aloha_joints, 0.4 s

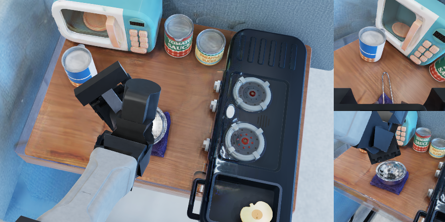R joints -4 76 31 3 -29 -41, 329 35 69, 69 44 -58, 66 -71 24, 39. Camera 8 -120 859, 38 9 -92, 22 -98 0
[-0.070, 1.318, 0.543, 0.051, -0.511, -0.707, 0.53]

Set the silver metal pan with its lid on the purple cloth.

[-0.115, 1.146, 0.769, -0.352, -0.566, -0.754, 0.52]
